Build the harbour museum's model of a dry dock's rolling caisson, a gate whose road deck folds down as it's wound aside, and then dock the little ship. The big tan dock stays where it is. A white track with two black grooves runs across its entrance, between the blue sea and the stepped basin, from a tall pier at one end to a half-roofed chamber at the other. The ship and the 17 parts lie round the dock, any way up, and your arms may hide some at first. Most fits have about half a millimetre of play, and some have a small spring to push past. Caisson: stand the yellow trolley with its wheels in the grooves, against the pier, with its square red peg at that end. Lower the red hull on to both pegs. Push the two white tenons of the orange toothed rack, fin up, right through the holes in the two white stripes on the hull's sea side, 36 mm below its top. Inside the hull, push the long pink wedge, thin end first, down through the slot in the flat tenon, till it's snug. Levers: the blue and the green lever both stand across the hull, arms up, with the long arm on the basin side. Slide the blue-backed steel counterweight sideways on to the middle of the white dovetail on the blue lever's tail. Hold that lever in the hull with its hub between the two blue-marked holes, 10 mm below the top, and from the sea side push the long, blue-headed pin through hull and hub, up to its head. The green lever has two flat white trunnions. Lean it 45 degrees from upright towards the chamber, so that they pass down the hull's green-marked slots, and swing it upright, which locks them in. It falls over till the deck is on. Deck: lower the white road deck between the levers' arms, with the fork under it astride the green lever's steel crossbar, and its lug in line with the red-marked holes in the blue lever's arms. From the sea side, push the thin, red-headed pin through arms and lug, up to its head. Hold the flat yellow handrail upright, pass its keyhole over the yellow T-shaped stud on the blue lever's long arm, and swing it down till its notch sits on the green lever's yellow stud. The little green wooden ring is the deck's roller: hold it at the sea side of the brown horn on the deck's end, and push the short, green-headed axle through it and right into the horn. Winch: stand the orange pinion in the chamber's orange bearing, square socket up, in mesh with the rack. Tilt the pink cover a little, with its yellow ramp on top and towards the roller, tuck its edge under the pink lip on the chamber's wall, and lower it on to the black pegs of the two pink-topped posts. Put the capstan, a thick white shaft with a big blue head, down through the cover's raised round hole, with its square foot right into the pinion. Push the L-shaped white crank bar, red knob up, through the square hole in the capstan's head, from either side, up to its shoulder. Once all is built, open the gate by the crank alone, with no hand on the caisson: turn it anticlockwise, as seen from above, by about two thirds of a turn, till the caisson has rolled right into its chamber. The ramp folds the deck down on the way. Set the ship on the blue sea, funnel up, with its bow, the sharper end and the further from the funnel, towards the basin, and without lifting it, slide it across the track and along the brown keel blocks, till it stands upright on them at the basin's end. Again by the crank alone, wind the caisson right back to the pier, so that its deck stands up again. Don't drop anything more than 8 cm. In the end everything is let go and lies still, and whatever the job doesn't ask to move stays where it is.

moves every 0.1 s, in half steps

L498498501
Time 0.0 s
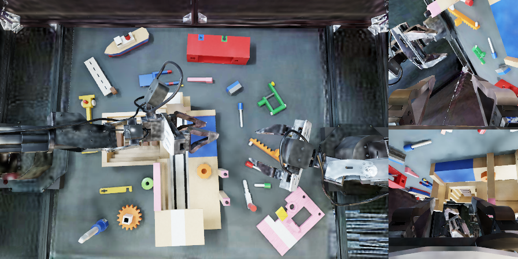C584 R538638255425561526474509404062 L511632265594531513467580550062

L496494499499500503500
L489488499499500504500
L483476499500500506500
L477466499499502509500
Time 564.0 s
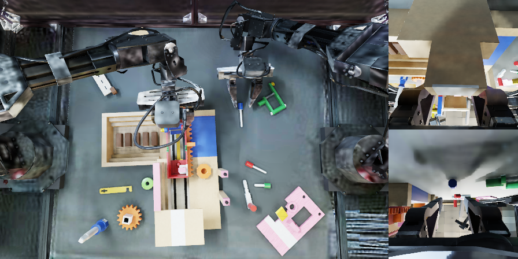C584 R537665287503550414600499503036 L488649265502578437600502505044

L499492503525502500490
L499490504525502500490
L501490508527500497490
L501490508527502497490
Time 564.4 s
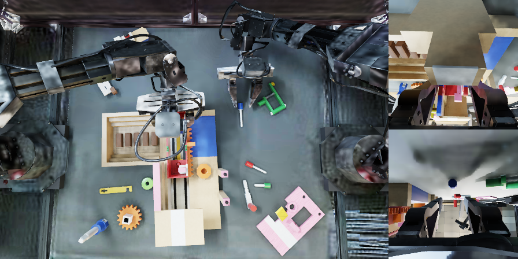C584 R537665287503550414600499503036 L488649265501585448600502505044

L499490511527502499490
L501492515527500499490
L501490515518500498490
L500490513512500498490
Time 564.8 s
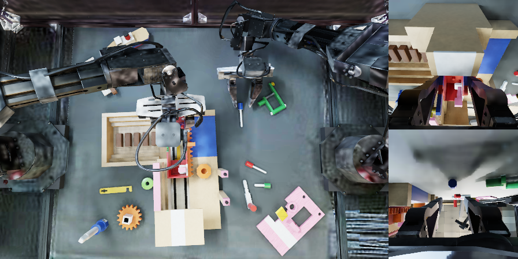C584 R537665287503550414600499503036 L488649265500590457600502505044

L502490512508500497490
L501492510506500498490
L501490510
L501490510
L501490510
L501490510
L501490510
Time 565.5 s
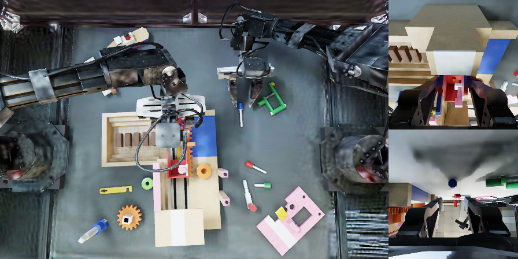C584 R537665287503550414600499503036 L488649265500591458600502504043

L501490510
L501492510
L501492510
L501494508
L501494508
L501494508
L501494510
L501494510
L501494508
L499494511
L500494513506498498490
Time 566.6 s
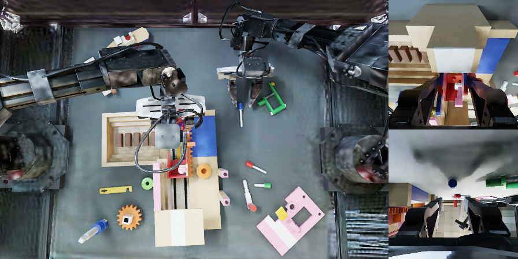C584 R537665287503550414600499503036 L488649265500591459600501504043

L500496513508498499490
L501494516510498499490
L499498522512498498490
L499498523512498498490
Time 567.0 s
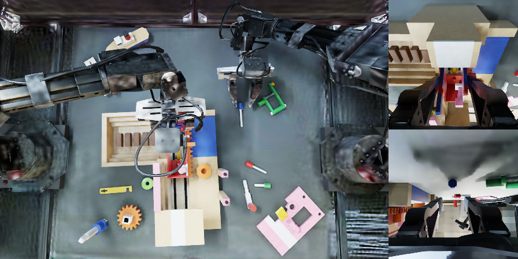C584 R537665287503550414600499503036 L488648265500593462600502503043

L501498527514498497490
L499498528510496499490
L499498530508496497490
L499498530508494497490
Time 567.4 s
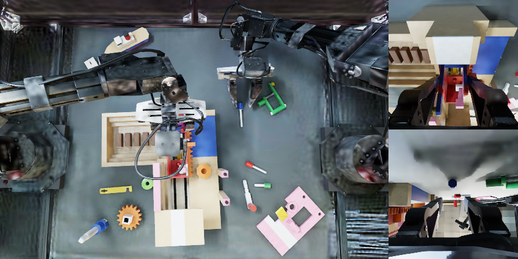C584 R537665287503550414600499503036 L488648264499593464600502502043

L499498530506496498490
L499498530506496498490
L499498530506496498490
L499498530506496498490
L499498530506496498490
L499498530506496498490
L499498530506496498490
L499498530506496498490
L499498530506496498490
L499498530506496498490
L499498530506496498490
L499498530506496498490
L499498530506496498490
L499498528506496498490
L499498530506496498490
L499498530506496498490
L499498528506496498506
L499498528506496498500
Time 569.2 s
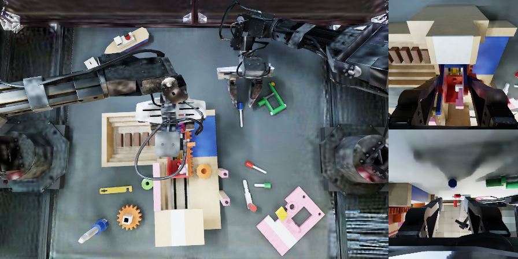C584 R537665287503550414600499503036 L488648265499594465600501503044

L499498530506496498500
L499498528504496499500
L498498526504494499500
L498498526504494499500
L501498527504496499500
L501500527504496499500
L500498525504496499500
L501498527504496499500
L500498525504494499500
L500498525504496499500
L499498528504494499500
L500500525504496499500
L500498525504496499500
L499498528504494499500
L500498525504496499500
L501498527504496499500
L500498525504496499500
L500498525504496499500
L500498525504496499500
L500498525504496499500
L501498527501496497508
L501496527
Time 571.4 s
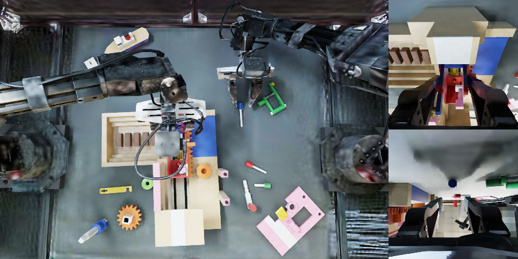C584 R537665287503550414600499503036 L488648265500594466600501502044

L499496528495494497500
L499494530493494498500
L499498530491494499500
L501502529493496498500
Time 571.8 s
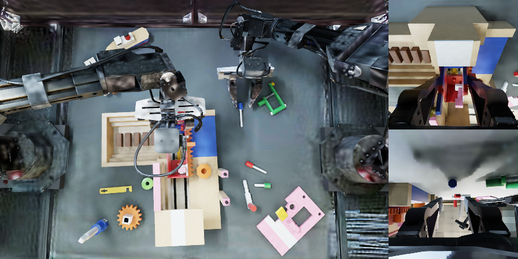C584 R537665287503550414600499503036 L488648265501593463600501503044

L499502528
L501504527502496499500
L499504528504496501500
L499502528506496500500
L499502528506496500500
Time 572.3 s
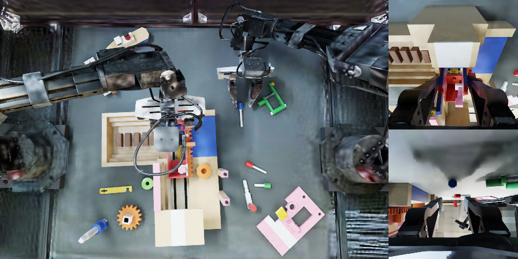C584 R537665287503550414600499503036 L488648265501593462600500503044

L499502528504496501500
L501502527504494501500
L501502527504496501500
L499502528504494501500
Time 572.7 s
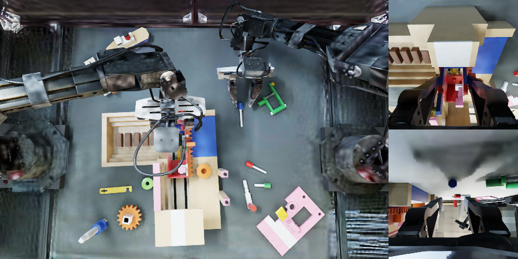C584 R537665287503550414600499503036 L488648265500593463600500502044

L499502528504494501500
L500502525
L500502525
L499502528502494499500
L499502528502494499500
L501502527504494499500
L500502525
L499502528502494499500
L499502528502494499500
L500502525
L501502527504494499500
L501502527504494499500
L500502525
L499500528504494501500
L499500528506496500500
L499500530503494501500
L499500530498494501500
L499500530496494499500
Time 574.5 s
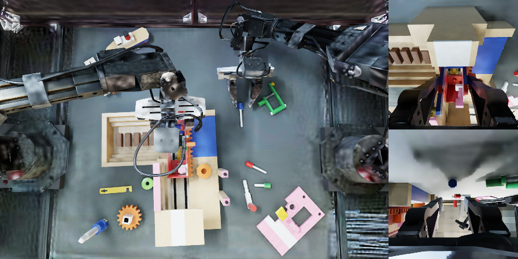C584 R537665287503550414600499503036 L488648266500593463600501502044

L499502530494494500500
L499504530497494499500
L499506530502494499500
L499504530504494501500
L499504530506494500500
L499504530506494500500
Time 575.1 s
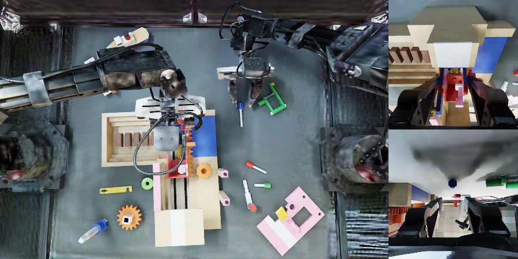C584 R537665287503550414600499503036 L488648266500592462600501502044

L499504530504494501500
L498504530504494501500
L499504530504494501500
L499504530504494501500
L499504530504494501500
L499504530504494501500
L499504530504494501500
L499502530504494499500
L499504530504494501500
L499504528504494501500
L499504530504494501500
L499504530504494501500
L499504530504494501500
L499504530504494501500
L499504530504494501500
L499502530504494499500
L497504528504494501500
L497504528504494501500
L494504527504494501500
L494504527504494501500
L494504525504494501500
L494502525504494501500
L496502525504494499500
L494504525503494501500
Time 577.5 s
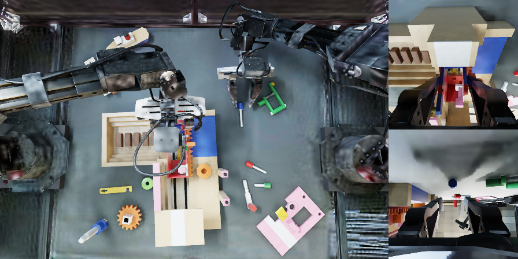C584 R537665287503550414600499503036 L488648266501593463600500502044

L496502527503494501500
L496504527503494501500
L498504526503494501500
L498504526503494501500
L498504526503494501500
L498504526503494501500
L498504526503494501500
L498504526503494501500
L498504526503494501500
L498504526503494501500
L498504526503494501500
L498504526503494501500
L498504526503494501500
L498504526503494501500
L498504526503494501500
L498504526503494501500
L498504526503494501500
L498504526503494501500
L498504526503494501500
L500504525503492501500
L500504525503490501500
L500504525503488501500
L500504525503488501500
L498504526503486501500
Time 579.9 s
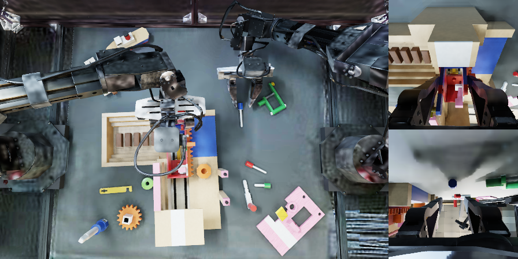C584 R537665287503550414600499503036 L488648266501593463600501503044

L498502526502486499500
L498502526502486499500
L498502526503486501500
L498502526503488501500
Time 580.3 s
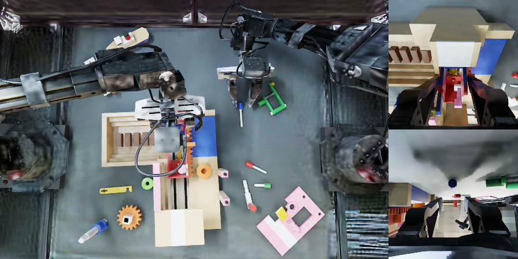C584 R537665287503550414600499503036 L488648266502593463600500505045

L498504526503492501500
L498502526502494499500
L498504526502496499500
L498504526
L498504526
L498504526
L498504526
L498504526
L498504526
L498504526
L498504526
L498504526
L498504526
L498504526
L498504526
L498504526
L498504524
L498504524
L498504524
L498504524
L498504524
L499502522496498499505
L500502519489498499500
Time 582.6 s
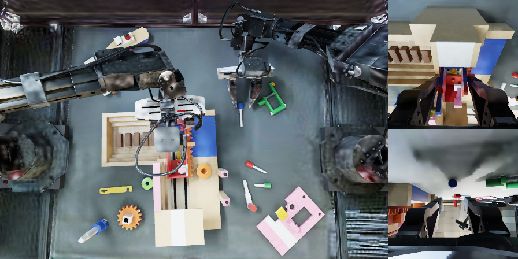C584 R537665287503550414600499503036 L488647266502593462600500505045

L501502521485498499500
L501502523485498499500
L499504523485500501500
L499504523485500501500
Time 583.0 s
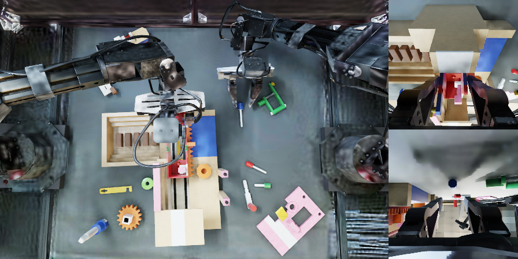C584 R537665287503550414600499503036 L488647267502589455600500504045

L501504521484498501500
L501508515484498501500
L501510510484500501500
L501510510485500501500
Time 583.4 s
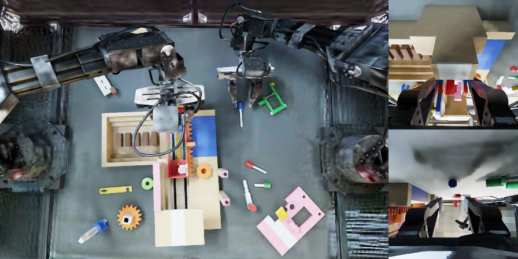C584 R537665287503550414600499503036 L488646269502585448600500504045

L501510510487500500500
L501510508489500499500
L502510506492500501500
L501510504
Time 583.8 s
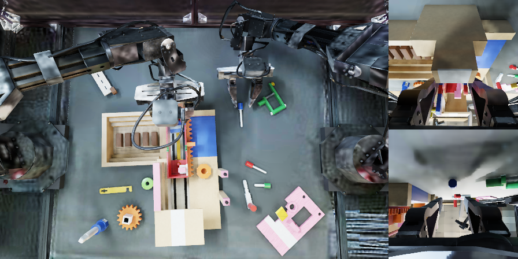C584 R537665287503550414600499503036 L488646270502583445600500504045

L501510504
L501510504
L501512502
L501512502
L501512502
L501512502
L501510504
L501508504
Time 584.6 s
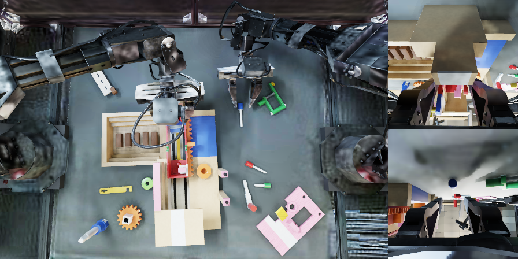C584 R537665287503550414600499503036 L488647270502582443600500504045

L501508502
L501508502
L501508502
L500508500
L500508500
L503506501
L500506500
L500506500
L500504500
L500504500
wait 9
L501500502504500501490
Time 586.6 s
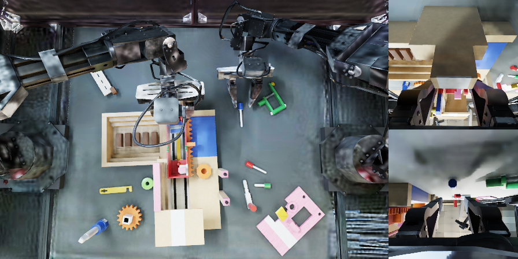C584 R537665287503550414600499503036 L488648270502582443600501504045

hold
L501498502506498500490
L501496502508498499490
L499496503506498500490
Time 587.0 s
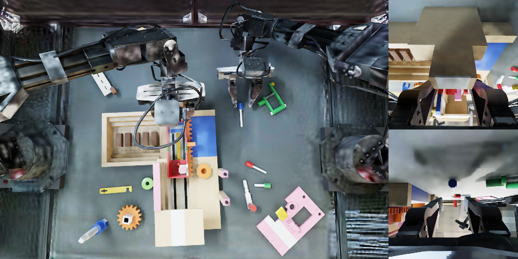C584 R537665287503550414600499503036 L488648270501583445600501504044

L499494504
L499494504
L499494504
L499494504
L499494504
L499494504
L499494504
L499494504
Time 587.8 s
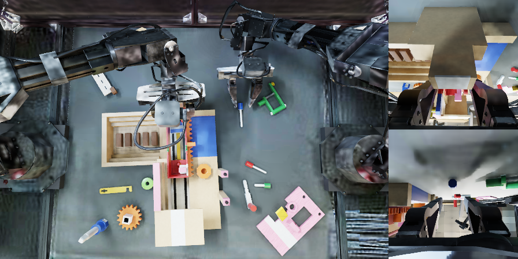C584 R537665287503550414600499503036 L488648270501583445600502504044

L499494504
L497494505
L497494505
L499494503
L499494503
L497494505
L497494505
L499494504
L499492504
L499492504
L499492504
L499492503
L499490503502500499490
L501490502
L499490503
L499490503
L499490503
L499490503
L499490503
L501490502
L501490504
L499492503
L501490502
L501492502
L501492502
L501490502
L501492502
L501492502
L501492502
L501490502
L501492502
L501492502
L499492504
L499492504
L499490503
L501492502
L501492502
L501492502
L501492502
L499492504
L499492504
L501492502
L499492504
L501492502
L501492502
L499490504
L499490503
L501492502
L501488504
L504486505
L502488506
L504488505
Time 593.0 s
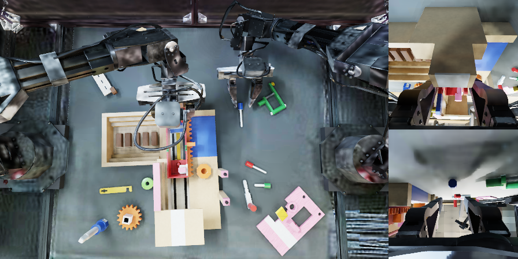C584 R537665287503550414600499503036 L488648270500584446600502503044

L504490505
L504488507
L502490506
L504490505
L502490506
L504490505
L504490505
L504490505
L504490505
L504490505
L502490506
L502490506
L502490506
L504490505
L504490505
L504490505
L502490506
L501492504
L501494502
L501494504
L501494504
L501494502
L501494504
L499494503
L499494503
L501494504
L501494504
L501494504
L499494503
L501494502
L501494504
L499494503
L499494503
L499494503
L501494504
L501494502
L501492504
L500490506
L500490506
L499492504
L500492506
L499492504
L499492504
L499492504
L499492504
L501490504
L499492504
L499492504
L499492504
L499492504
L499492504
L499492504
L499492504
L501490504
L499492504
L501494502
L501494502
L501494502
L501494502
L501494502
L501494502
L501494502
L501494502
L501494502
L501494502
L501494502
L501494502
L500494500
L501494502
L501494502
L501494502
L501494502
L501494502
L501494502
R499506503 L501494502
R498514501 L501494502
R498520501 L501494502
R498524501 L501494502
R500526500 L501494502
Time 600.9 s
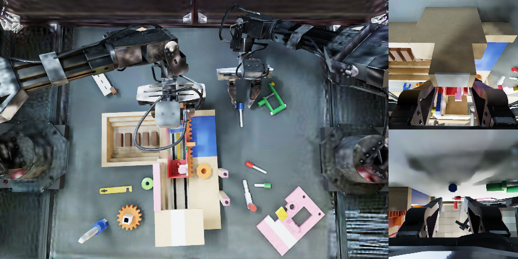C584 R537667287503550414600499503036 L488648270500584446600502503044

R498524501 L501494502
R500520500 L501494502
R500518500 L501494502
R499518503 L501494502
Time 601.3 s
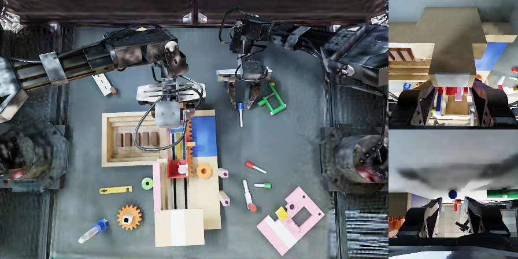C584 R537670287502550414600499502036 L488648270500584446600502503044

R500518500 L501494502
R498516501 L501494502
R499514503 L501494502
R499512503 L501494502
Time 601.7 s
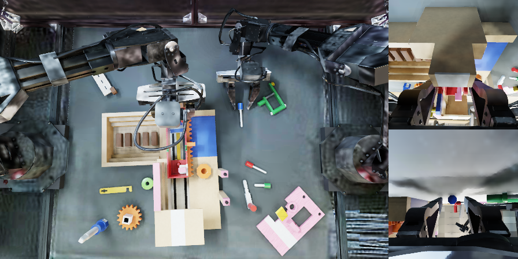C584 R537671287503550413600499502036 L488648270500584446600502503044

R499510503 L501494502
R499508503 L501494502
R498506501 L501494502
R498506501 L501494502
R498506501 L501494502
R498506501 L501494502
R498506501 L501494502
R498506501 L501494502
R499506503 L501494502
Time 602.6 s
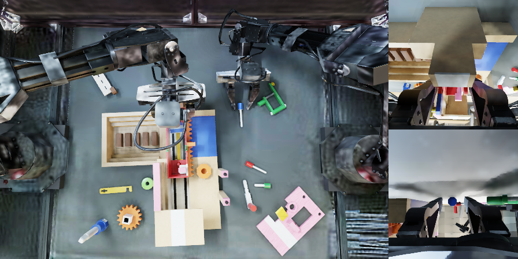C584 R537672287503550413600499502036 L488648270500584446600502503044

R498504501 L501494502
L501494502
L501494502
L498496501
L501494502
L501494502
R498500501501500502464 L501494502
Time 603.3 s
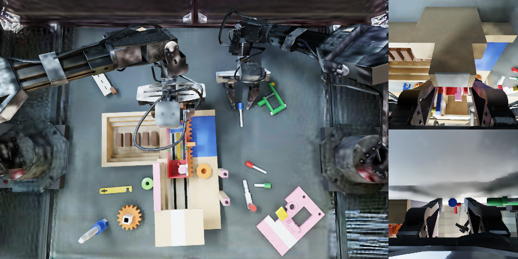C584 R537672287503550414600499503029 L488648270500584446600502503044

R500500500501500502464 L501494502
R500500500501500502478 L501494502
R498500501500500500487 L501494502
R498500501500500500487 L501494502
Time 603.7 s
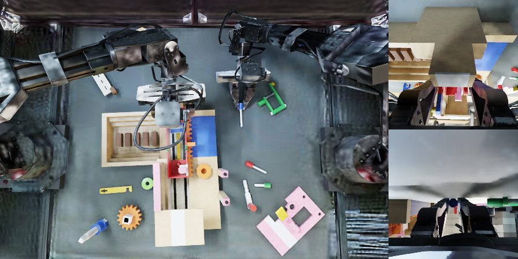C584 R537673287502550414600500503013 L488648270500584446600502503044

R500500500500500500487 L499494503
L501494502
L501494502
L501494502
L501494502
L501494502
L501496502
L501496502
L501496502
L501494502
L501496502
L501496502
hold
L501496502
L501496502
hold
R500490500
R500482500
R500472500
R500464500
R498458501
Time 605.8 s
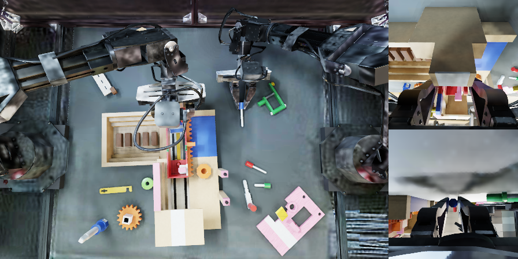C584 R537671287503550413600500503013 L488647270500584446600502503044

R500458500
R500450500
R500442500
R499440498
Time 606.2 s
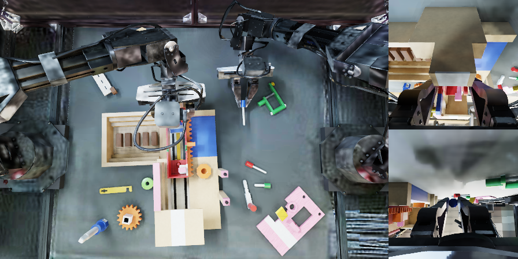C584 R537664287503550413600500504013 L488647270500584446600502503044

R500442500
R500452500
R499458498
R500470500
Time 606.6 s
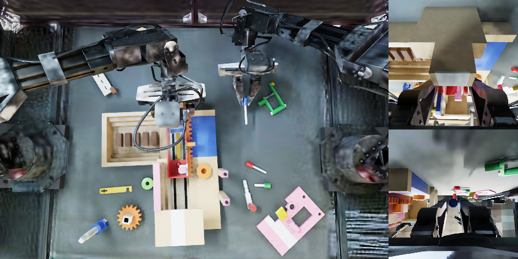C584 R537658287503550413600500504013 L488647270500584446600502503044

R498480501
R500484500
R499486503
R498486501
R498486501
R499486503
R499486503
R498486501
R498486501
R498486501
R498486501
R499486503
R494484494500508500490
R489482487497516497490
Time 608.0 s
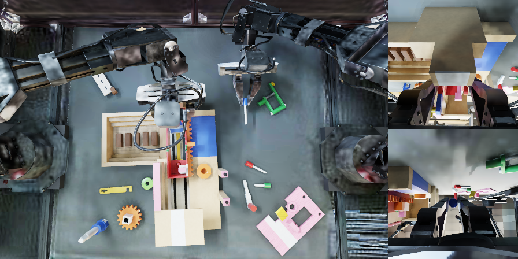C584 R536657286502549413600499501014 L488647270500584446600502503044

R484482478494524494490
R482482470491528492490
R478480467489534493490
R477480468489536491490
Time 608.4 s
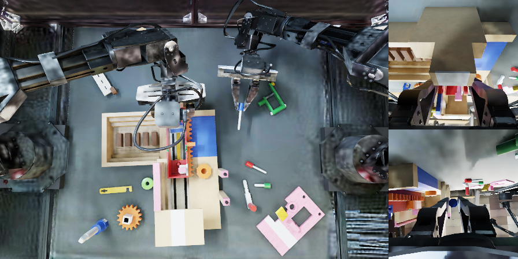C584 R533655282489545411599493485014 L488647270500584446600502503044

R477480468485538488490
R477480470485538488490
R476480472483540487490
R477480474483540487490
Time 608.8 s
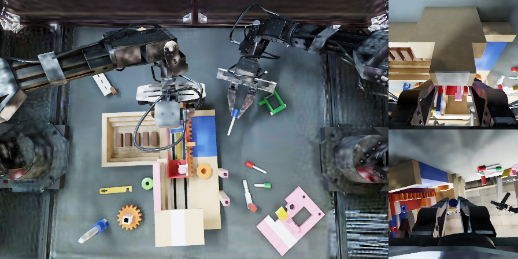C584 R528653277473539412592483464014 L488647270500584446600502503044

R480480477482538485490
R480480479482538485490
R484482482480538485490
R484484484480536485490
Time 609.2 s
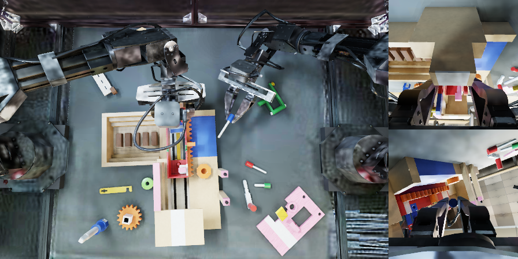C584 R525651274457534416579469447014 L488647270500584446600502503044

R485486488480536484490
R485486488480536484490
R489488491480536484490
R491488492480536484490
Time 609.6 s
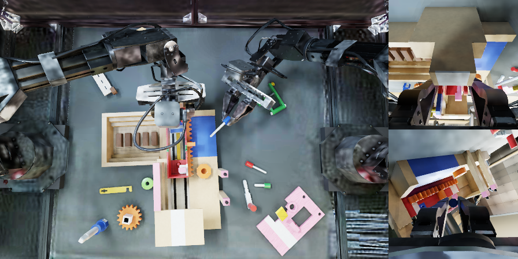C584 R522650272444530423562454436014 L488647270500584446600502503044

R492490494478536484490
R491490497478536484490
R492494496476536485490
R491494497476536485490
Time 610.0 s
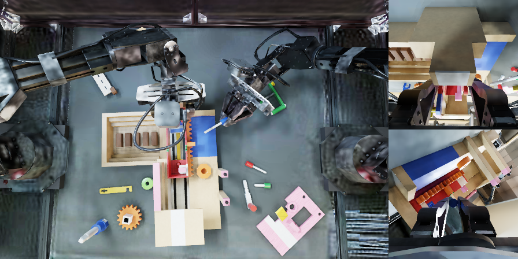C584 R520649272431527433542440432014 L488647270500584446600502503044

R491496499476534485490
R489496497477534487490
R489498497475534489490
R489500499475532489490
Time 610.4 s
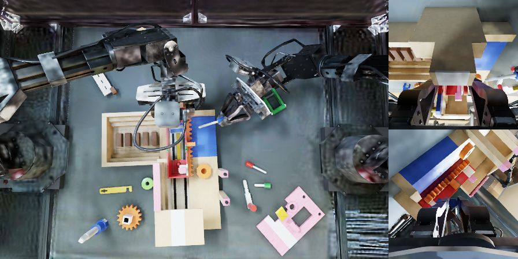C584 R518649273421525443525429434014 L488647270500584446600502503044

R492502501478530491490
R494502502480526492490
R497504499482522491490
R498504501485520492490
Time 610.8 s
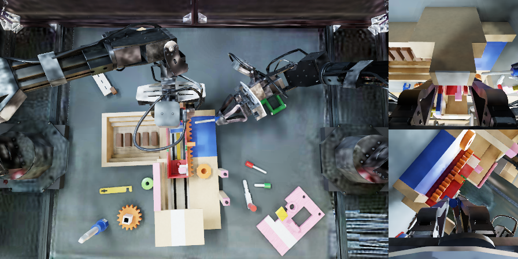C584 R516650274414523455509420441014 L488647270500584446600502503044

R497504499487516494490
R497506499490514495490
R492508496492510496490
R492510494495504497490
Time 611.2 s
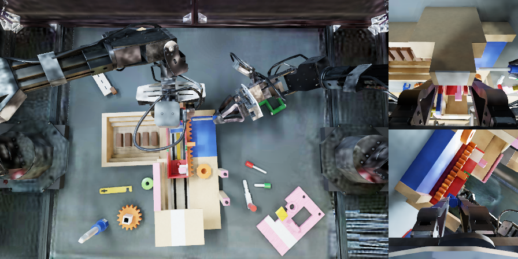C584 R515651274411523460503417444013 L488647270500584446600502503044

R492512494
R492514494
R489514497
R489512499
